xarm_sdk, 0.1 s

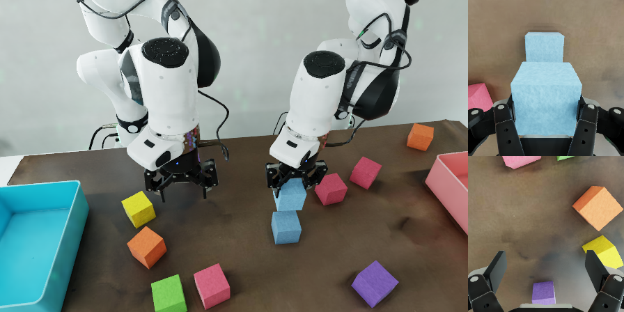R 535 -198 192, 1 -2 -100, -1 -100 2, 87. L 517 54 151, 1 -5 -100, -1 -100 5, 61. Camera 963 -139 728, -71 9 -70, 12 99 0
right.set_servo_cartesian([535.2, -197.6, 191.8, 178.8, -0.8, -0.4])
right.set_gripper_position(845)
left.set_servo_cartesian([517.2, 54.1, 150.7, 177.4, -0.6, -0.7])
left.set_gripper_position(595)

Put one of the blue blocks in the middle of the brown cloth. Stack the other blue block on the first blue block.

right.set_servo_cartesian([534.4, -195.8, 194.7, 179.8, -0.3, 0.3])
right.set_gripper_position(850)
left.set_servo_cartesian([538.3, 52.3, 128.9, 180.1, 0.1, 0.4])
left.set_gripper_position(207)
